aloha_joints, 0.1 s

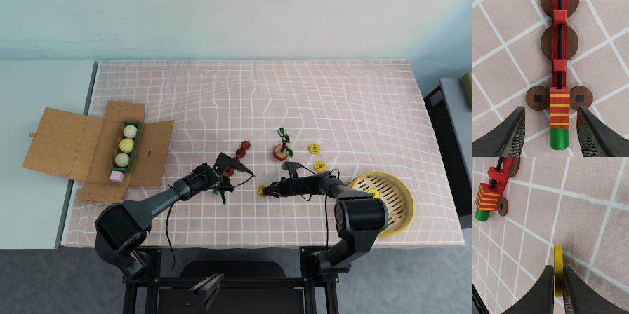R joints 1 102 -34 74 51 -71, 242 -129 28, 4 73 -68, 22 -67 -71, 6. L joints -47 101 -64 9 42 -21, 274 45 57, 23 -9 -97, -52 -85 -4, 40. Camera 6 -21 1016, 35 0 -94, 0 -100 0
[-0.818, 1.769, -1.113, 0.160, 0.736, -0.368, 0.40, 0.020, 1.784, -0.592, 1.292, 0.887, -1.248, 0.06]

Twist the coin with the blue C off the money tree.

[-0.821, 1.713, -1.076, 0.091, 0.783, -0.343, 0.40, 0.021, 1.792, -0.590, 1.301, 0.898, -1.259, 0.00]
